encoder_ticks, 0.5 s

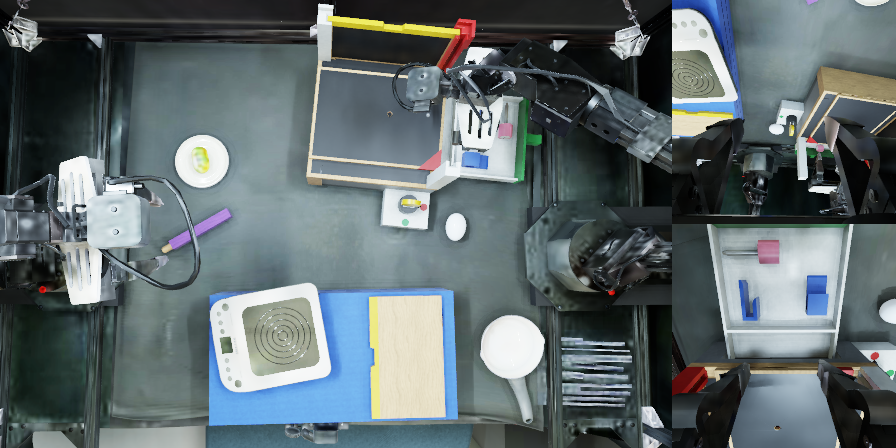R joints -45 0 24 3 64 -40, 229 -224 121, 1 4 -100, -100 10 0, 64. L joints 6 -38 27 0 71 -1, 29 215 294, 5 -49 -87, 99 12 -1, 63. Camera -4 5 848, 8 -2 -100, 0 -100 2
1534,2043,2318,2080,2781,1597,64,2118,1618,2351,2048,2860,2032,63

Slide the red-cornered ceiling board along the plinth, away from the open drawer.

1540,2061,2334,2077,2747,1604,64,2118,1618,2351,2048,2860,2032,64
